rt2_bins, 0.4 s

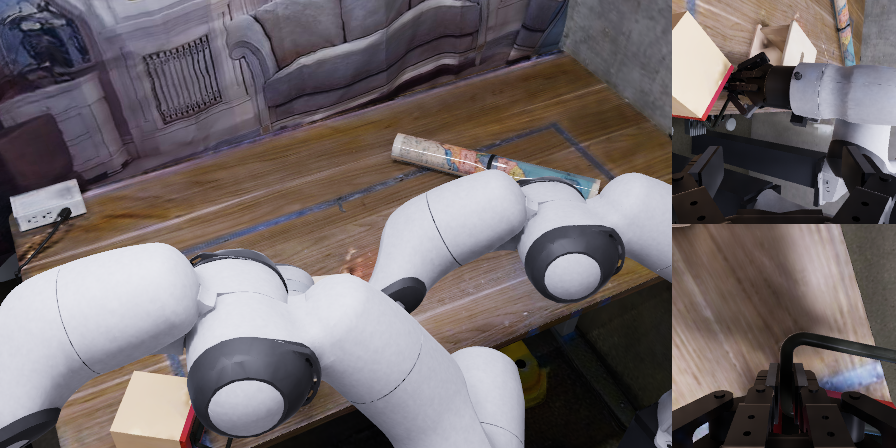R 370 463 55, 3 11 -99, -92 40 2, 8. L 314 683 326, 16 -84 -51, 6 -51 86, 74. Camera -324 591 1178, 62 -31 -72, -44 -90 0

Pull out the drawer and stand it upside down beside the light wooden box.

0 128 128 124 128 128 128 255 125 135 141 157 115 132 7
